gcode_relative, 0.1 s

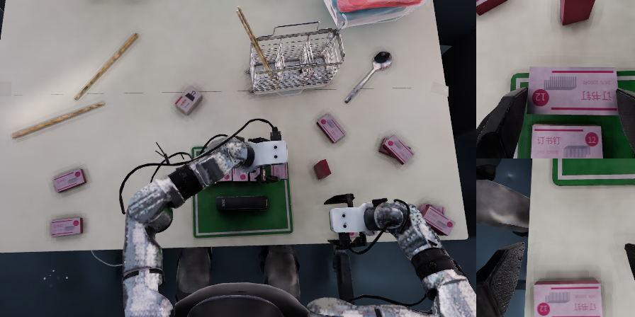R 171 -212 55, -2 57 -82, 100 4 1, 79. L 305 -93 60, 0 -70 -72, -100 -1 1, 68. Camera 149 7 863, 21 -1 -98, -1 -100 1

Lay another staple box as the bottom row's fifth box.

T1 G91 G1 X0.0 Y0.0 Z0.0 A0.0 B0.0 C0.0 S79.4
T2 G91 G1 X-0.1 Y0.6 Z-3.1 A0.0 B0.0 C0.0 S55.4
